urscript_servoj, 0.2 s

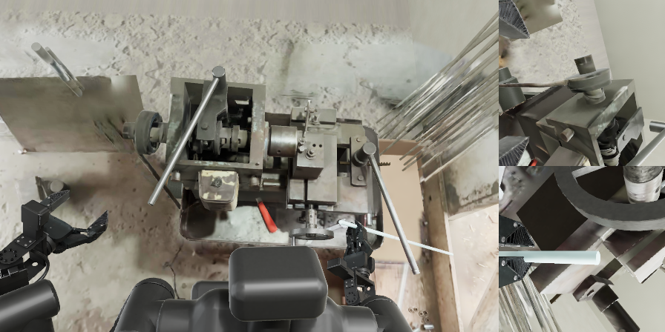R joints 54 -15 -2 -121 32 3 -12, 294 -297 198, 93 -5 -35, 23 -68 70, 12. L joints 42 29 84 -150 40 67 -61, 265 434 480, 76 -31 -58, -39 -92 -2, 108. Camera 59 34 1404, 33 2 -95, 6 -100 0
servoj([0.9392, -0.2693, -0.0312, -2.1198, 0.5604, 0.0517, -0.2041]) # right
rq_move(226) # right
servoj([0.7367, 0.5043, 1.4578, -2.6137, 0.6997, 1.1620, -1.0670]) # left
rq_move(0) # left

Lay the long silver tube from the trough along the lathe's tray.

servoj([0.9053, -0.3348, 0.0267, -2.0737, 0.5742, 0.1007, -0.2774]) # right
rq_move(255) # right
